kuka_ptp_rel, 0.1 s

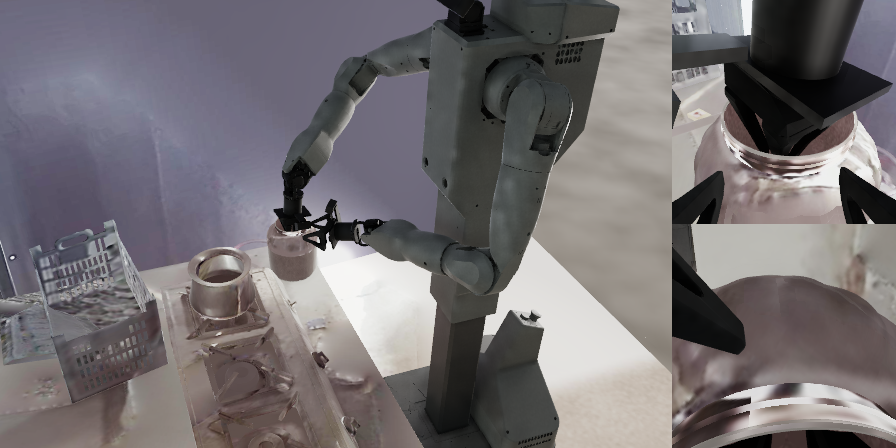R joints -36 -58 72 98 11 -31 52, 477 -273 135, 10 9 -99, 99 8 11, 19. L joints 14 13 -75 -84 24 -6 -33, 425 -240 168, 80 -57 -18, -58 -82 1, 70. Torso joints -46. Base. Head 0 54. Camera 898 1448 1393, -26 -78 -56, -95 31 0

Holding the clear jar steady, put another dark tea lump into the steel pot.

R: PTP_REL {A1 -0.06, A2 0.07, A3 0.01, A4 -0.05, A5 -0.01, A6 -0.03, A7 0.12}
R: GRIP(15.1)
L: GRIP(68.8)
